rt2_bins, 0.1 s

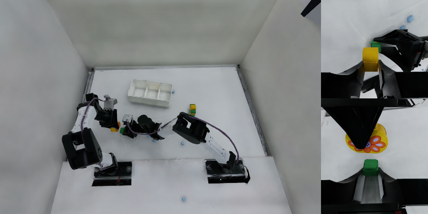R 224 264 21, 13 95 -27, 99 -14 -1, 31. L 226 308 88, 22 -37 -90, -21 -92 32, 32. Camera -172 40 961, 51 0 -86, -2 -100 -1

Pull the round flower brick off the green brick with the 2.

0 133 125 127 128 127 126 255 131 137 120 140 125 128 255
